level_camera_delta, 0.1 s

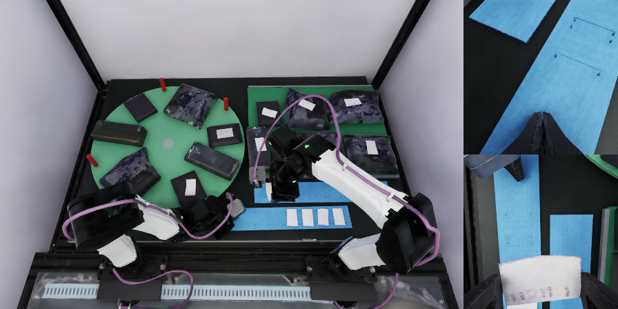R 108 818 358, -28 96 1, -1 -2 100, 56. L -7 949 323, 65 68 34, 46 0 -89, 0. Camera 965, -2 86 51, 100 2 0

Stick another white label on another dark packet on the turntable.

R483495539498508498494 L495493497498500504500
